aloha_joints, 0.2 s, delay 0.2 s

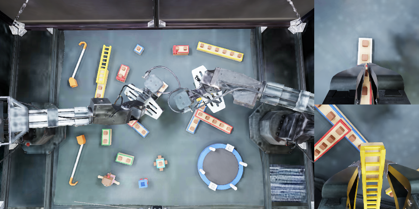R joints -22 -3 22 0 71 -47, 120 -165 125, 0 -3 -100, 91 42 -1, 30. L joints 7 14 20 39 35 -75, 127 11 71, 41 -38 -83, -63 -78 4, 0. Camera 0 -7 853, 11 1 -99, 0 -100 -1
[0.119, 0.242, 0.358, 0.689, 0.611, -1.302, 0.00, -0.389, -0.051, 0.377, 0.001, 1.242, -0.813, 0.49]

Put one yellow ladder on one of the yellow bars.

[0.119, 0.242, 0.358, 0.689, 0.611, -1.302, 0.00, -0.612, -0.109, 0.451, 0.005, 1.217, -0.815, 0.00]
